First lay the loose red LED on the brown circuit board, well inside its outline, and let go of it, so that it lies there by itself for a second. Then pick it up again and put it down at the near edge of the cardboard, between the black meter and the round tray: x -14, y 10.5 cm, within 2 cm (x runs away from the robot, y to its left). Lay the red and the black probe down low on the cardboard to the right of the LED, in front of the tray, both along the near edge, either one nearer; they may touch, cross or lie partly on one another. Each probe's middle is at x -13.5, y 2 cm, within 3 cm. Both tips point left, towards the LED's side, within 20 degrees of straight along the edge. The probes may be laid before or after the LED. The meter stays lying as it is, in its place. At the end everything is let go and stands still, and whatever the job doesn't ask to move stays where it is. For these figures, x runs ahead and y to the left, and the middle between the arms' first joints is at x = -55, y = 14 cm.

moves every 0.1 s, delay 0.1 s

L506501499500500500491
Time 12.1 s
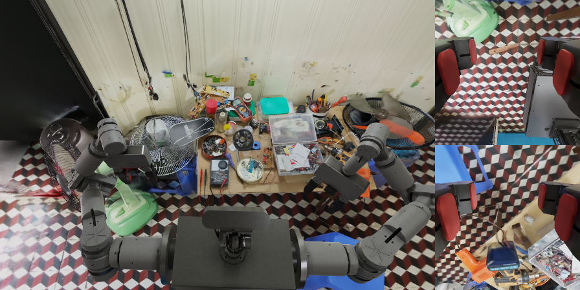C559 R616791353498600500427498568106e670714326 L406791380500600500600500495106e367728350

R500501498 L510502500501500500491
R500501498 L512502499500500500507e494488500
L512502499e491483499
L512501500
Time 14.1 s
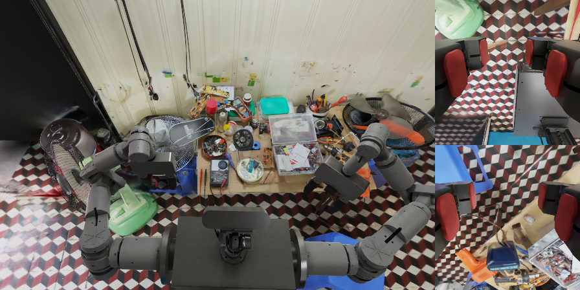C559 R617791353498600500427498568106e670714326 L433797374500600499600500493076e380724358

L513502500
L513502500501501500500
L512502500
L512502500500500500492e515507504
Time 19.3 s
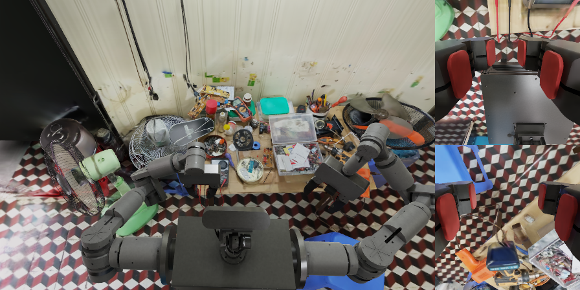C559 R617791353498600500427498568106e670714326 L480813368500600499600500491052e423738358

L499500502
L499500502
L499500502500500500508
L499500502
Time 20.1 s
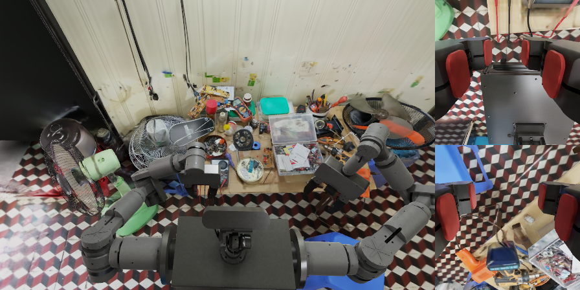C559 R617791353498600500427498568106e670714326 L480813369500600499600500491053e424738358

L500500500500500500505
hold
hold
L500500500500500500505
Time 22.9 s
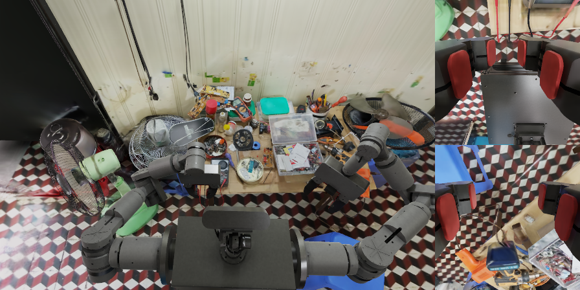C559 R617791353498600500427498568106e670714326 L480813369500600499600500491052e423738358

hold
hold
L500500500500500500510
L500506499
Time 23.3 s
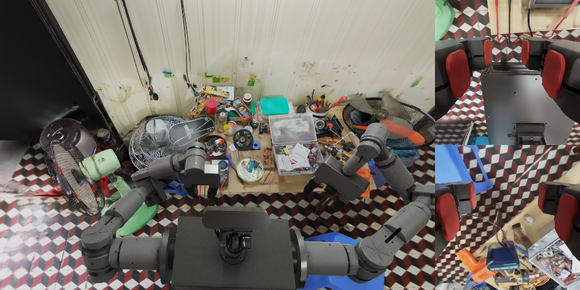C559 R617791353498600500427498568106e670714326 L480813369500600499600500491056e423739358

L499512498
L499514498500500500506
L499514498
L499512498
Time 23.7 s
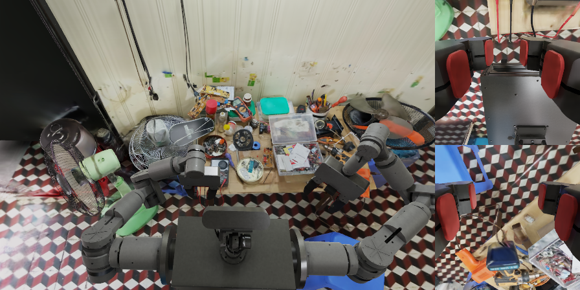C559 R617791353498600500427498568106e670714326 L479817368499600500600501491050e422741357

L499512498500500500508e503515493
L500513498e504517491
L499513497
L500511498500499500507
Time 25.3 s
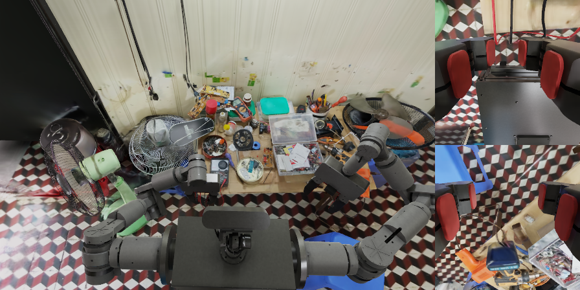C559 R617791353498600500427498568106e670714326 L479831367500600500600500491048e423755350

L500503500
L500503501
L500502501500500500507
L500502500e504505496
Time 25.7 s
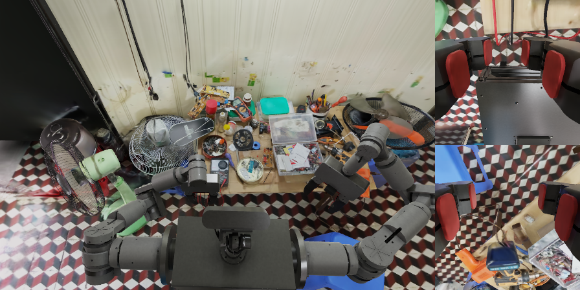C559 R617791353498600500427498568106e670714326 L479832367500600500600500491057e423755349

L500503500e504506495
L500503500500500500508
L500502500
L500502500
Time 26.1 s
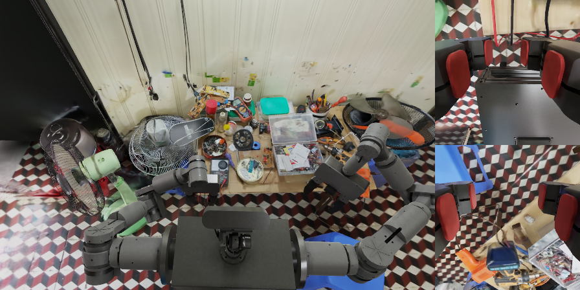C559 R617791353498600500427498568106e670714326 L479833367500600500600500491052e424757348

L500502500500500500507
L500503500
L500503500
L500502500500500500505
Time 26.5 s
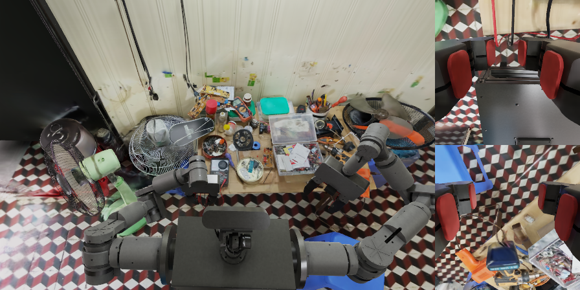C559 R617791353498600500427498568106e670714326 L479834367500600500600500491047e423757348

hold
Le503503497
L500500500500500500505e504503497
hold
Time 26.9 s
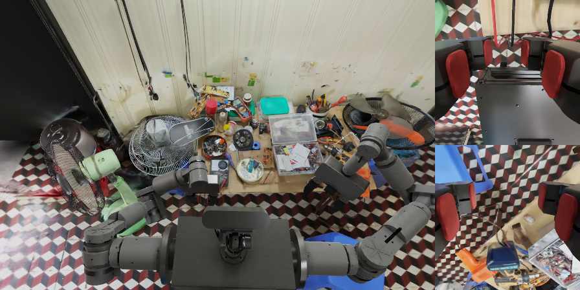C559 R617791353498600500427498568106e670714326 L479835367500600500600500491058e424758347

L500501500500500500460
L500502500500500500460
L500502500500500500496
L500503499500500500493
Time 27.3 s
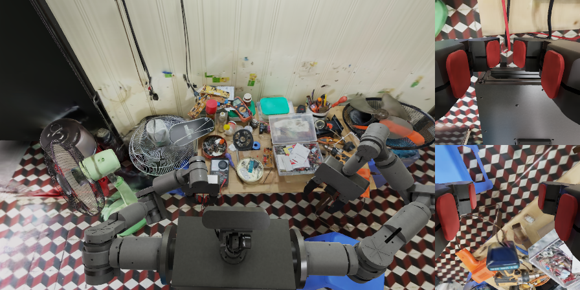C559 R617791353498600500427498568106e670714326 L479835367500600500600500491017e424758347

L500503499
L500502500
L500502500
L500503500
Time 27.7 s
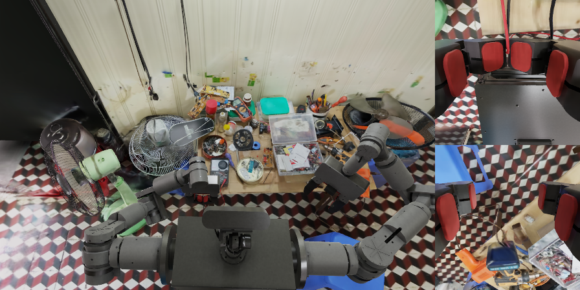C559 R617791353498600500427498568106e670714326 L479836367500600500600500491001e424759347

L501503500
hold
hold
hold
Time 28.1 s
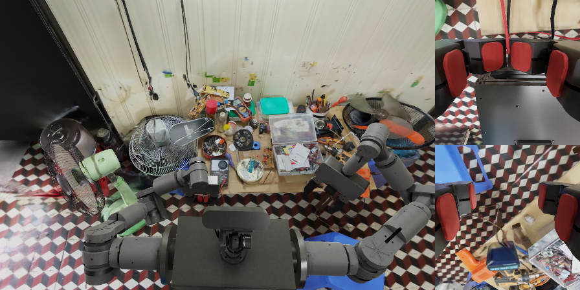C559 R617791353498600500427498568106e670714326 L479837367500600500600500491001e424759346

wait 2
L500492500
L500484500
L499481500
L500481501
L500480503
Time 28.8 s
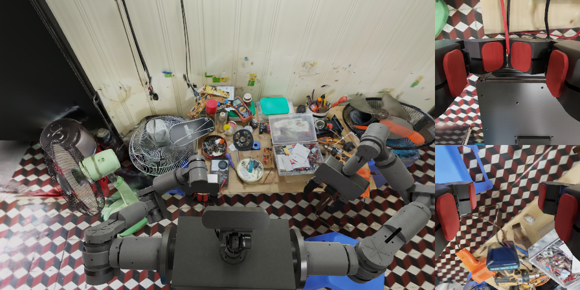C559 R617791353498600500427498568106e670714326 L479831367500600500600500491001e425757348

L500478506
L500476510e499475516
L500476513e496470518
L500475513
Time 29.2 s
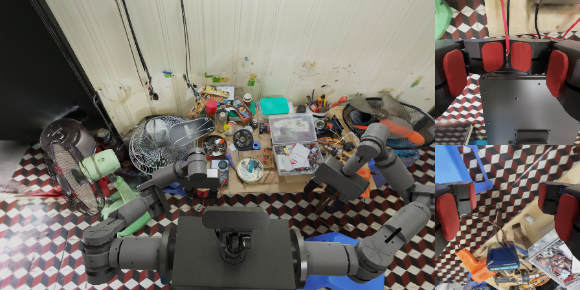C559 R617791353498600500427498568106e670714326 L479823369499600499600500490001e426751351

L501474514
L501475513
L500475512e497469513
L500481508499500500499e494471512
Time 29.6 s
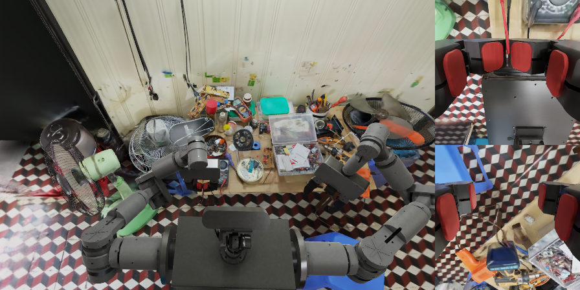C559 R617791353498600500427498568106e670714326 L480813375500600500600500491001e427741356

L501486505
L500489503499499500499
L499490502499498501499
L501490501498498500499
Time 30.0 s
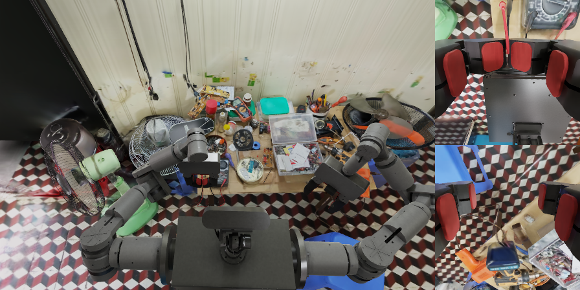C559 R617791353498600500427498568106e670714326 L480805378499600498600501492001e426731360

L501490501e498485504
L500491502499499500499e498484504
L500491502499499500499
L500490501498499500499
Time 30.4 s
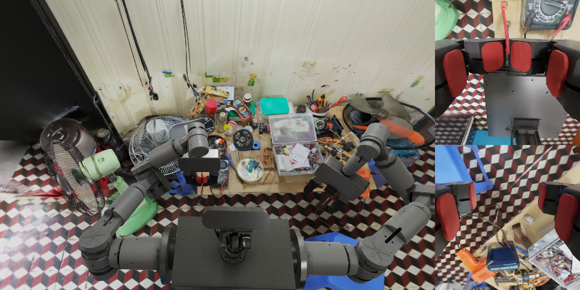C559 R617791353498600500427498568106e670714326 L480802378499600496600501493001e427727361

L500490501498498500499
L500485501498496500499
L500481500498495499499
L500478500498494498499
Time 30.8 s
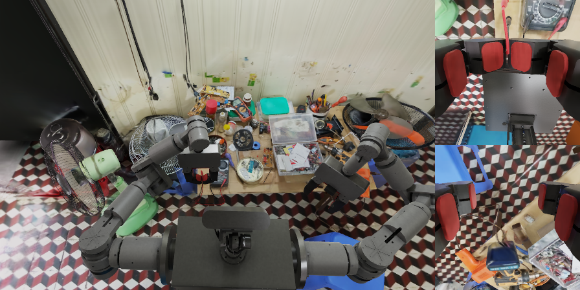C559 R617791353498600500427498568106e670714326 L480796379500600493600500498001e428721361

L500477500497493498499e494479503
L500477499497493498499e493477503
L501476499497493498499
L501476500497492498499
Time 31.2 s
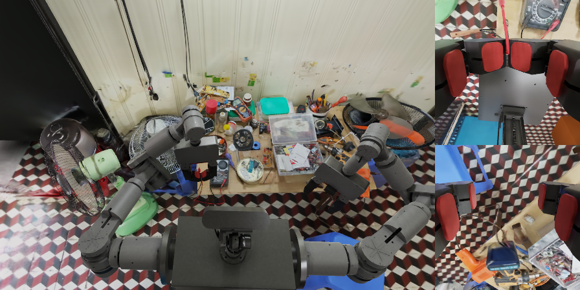C559 R617791353498600500427498568106e670714326 L480787378503599489600498508001e426714362

L500476500497492498499
L500486499499496498499
L500497499
hold
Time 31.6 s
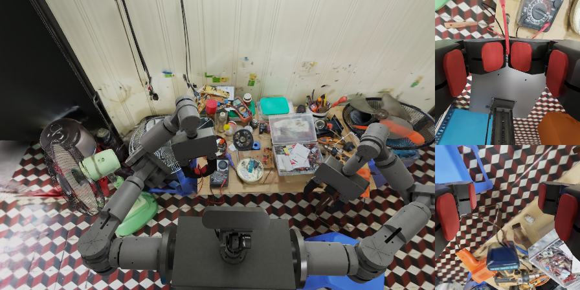C559 R617791353498600500427498568106e670714326 L480779379507599487599495516001e426709362

hold
hold
hold
hold
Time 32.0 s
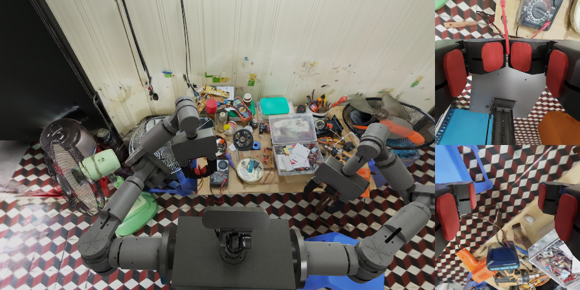C559 R617791353498600500427498568106e670714326 L480779378507599487599495516001e426709362

hold
hold
hold
hold
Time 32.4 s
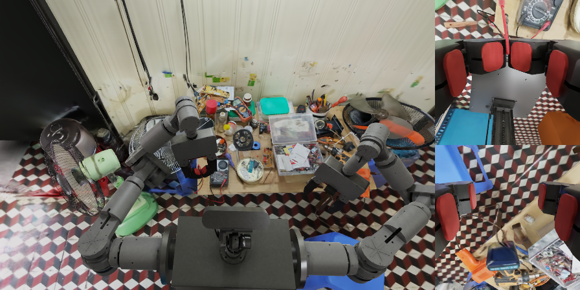C559 R617791353498600500427498568106e670714326 L480779378507599487599495516001e426709362

hold
hold
hold
hold
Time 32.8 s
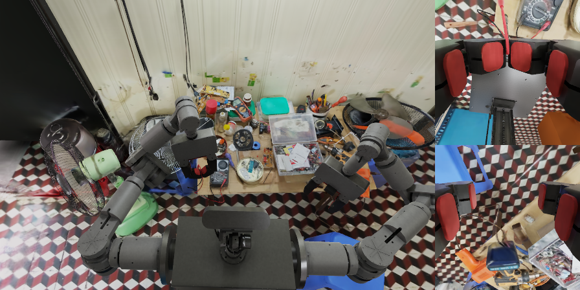C559 R617791353498600500427498568106e670714326 L480779378507599487599495516001e426709362

hold
hold
hold
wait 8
L506500501499496499499
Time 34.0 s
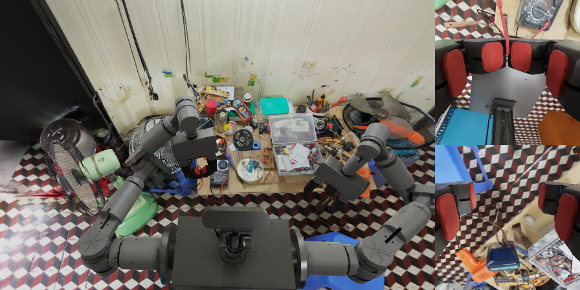C559 R617791353498600500427498568106e670714326 L480779378507599487599495516001e426709362

L512500501498491497499
L514500501498490497499
L510500501498493498499
L510500501498493497499
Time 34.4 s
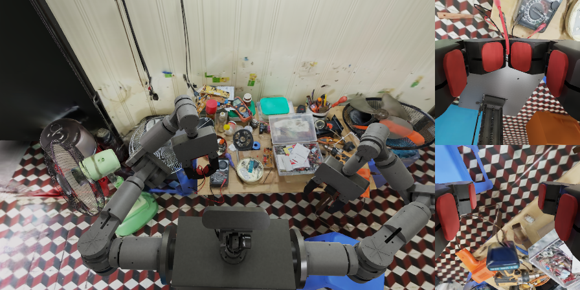C559 R617791353498600500427498568106e670714326 L483779379511598485596493526001e426709362

L513500501498491496499
L514500501498490497499e495501501
L509500501499493498499e496499501
L510500500499493497499
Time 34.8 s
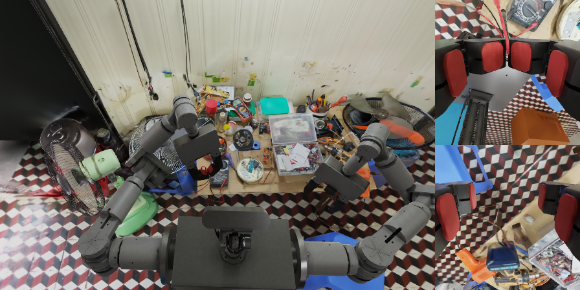C559 R617791353498600500427498568106e670714326 L489779379517597484592490539001e425711362

L513500501498491497499
L514500501497491497499
L510500501498493497499
L510500501499493497499
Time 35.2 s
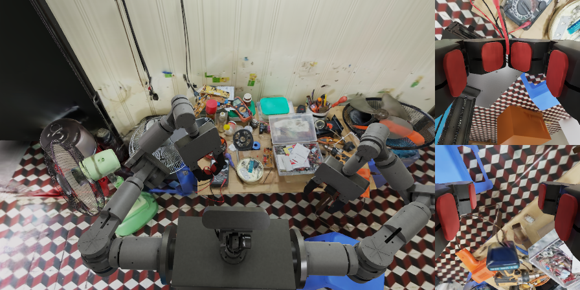C559 R617791353498600500427498568106e670714326 L493779379523596484586488550001e424712363

L513500501498491497499
L514500501498490497499
L510500501499493497499
L510501501498493497499
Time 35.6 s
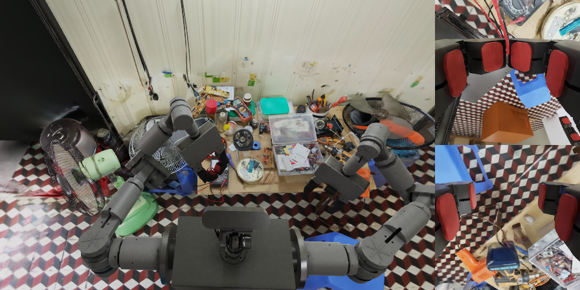C559 R617791353498600500427498568106e670714326 L499779379529594485578486561001e424716362

L513501501498491497499
L514500501498490497499
L510500501498493497499
L510500501498493497499e493504501
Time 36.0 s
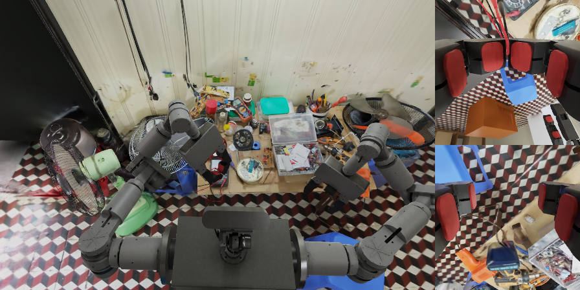C559 R617791353498600500427498568106e670714326 L504779379535593486569485570001e423720362

L512501501498491497499e493506500
L513501502498490497499
L510501501499493498499
L510500502498494498499
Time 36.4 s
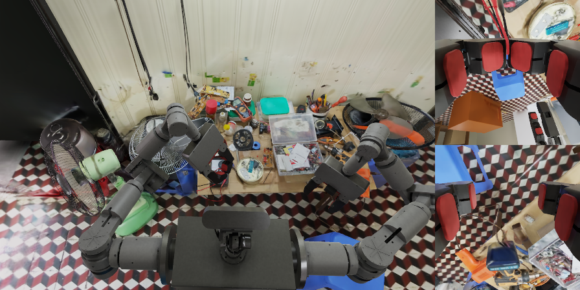C559 R617791353498600500427498568106e670714326 L509779380541591488559484579001e421723362

L513500502497494497499
L513501502497493497499
L513501502497493497499
L513501502497493497499e494504500
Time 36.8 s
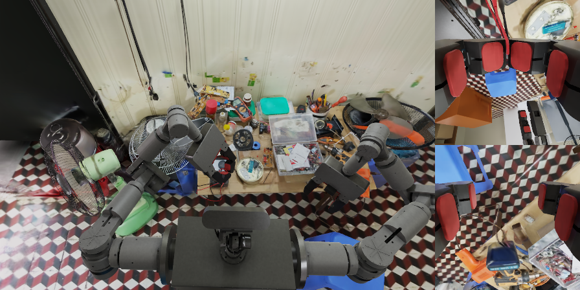C559 R617791353498600500427498568106e670714326 L513780381545589488551486585001e422725362

L512501502498493497499e493503501
L512501502498493497499
L513501503497493497499
L513501503497494497499
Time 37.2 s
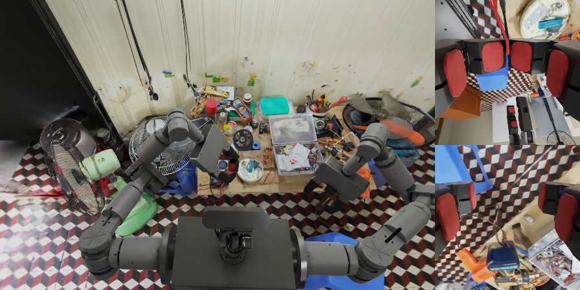C559 R617791353498600500427498568106e670714326 L519780381550586490540487590001e420727361

L512501502497494497499
L511501502497494498499
L510501502498495498499e496502500
L509501501498496498499e494502500
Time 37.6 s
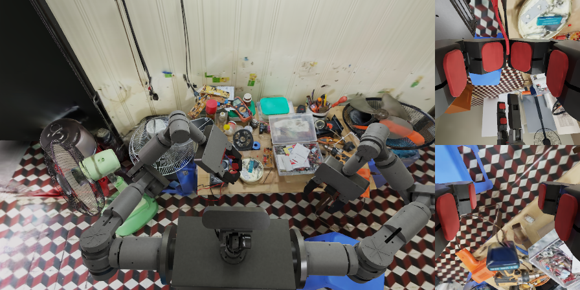C559 R617791353498600500427498568106e670714326 L524780382554584491532489594001e421730361

L508501502498496498499
L507500501499496498499
L507500501499496498499
L506501501498496499499
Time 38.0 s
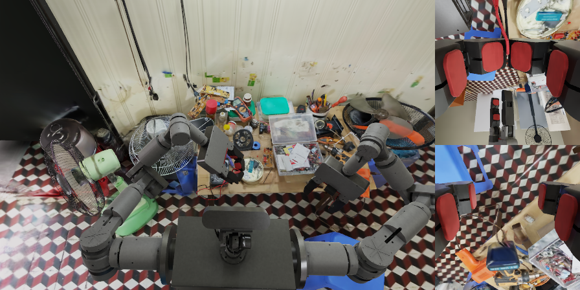C559 R617791353498600500427498568106e670714326 L527780382557582492526491596001e420731360

L505501501498497499499
L505500501499498499499
L504500501
L504500501500498499499
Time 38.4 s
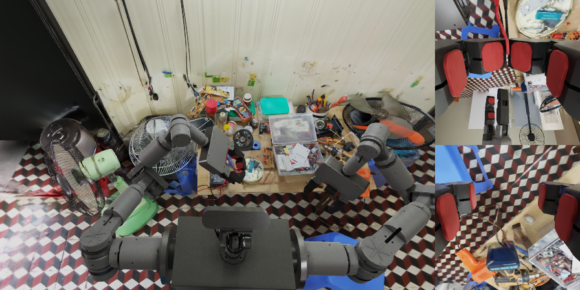C559 R617791353498600500427498568106e670714326 L529780383558581493522493597001e420733360

L504500501499498499499
L503501501499498499499e496499501
L503501501e495500501
L503500501499498499499
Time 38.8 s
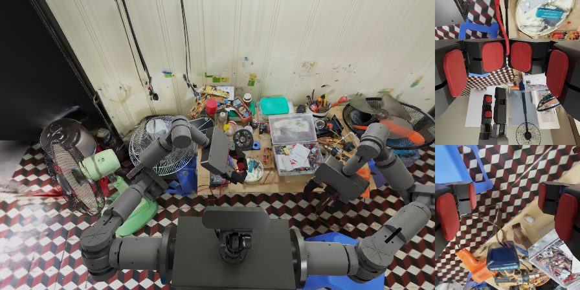C559 R617791353498600500427498568106e670714326 L531781383559581493519494598001e420733360

L502500500
L502500500
L502500501500499500499
L503500501500498499499
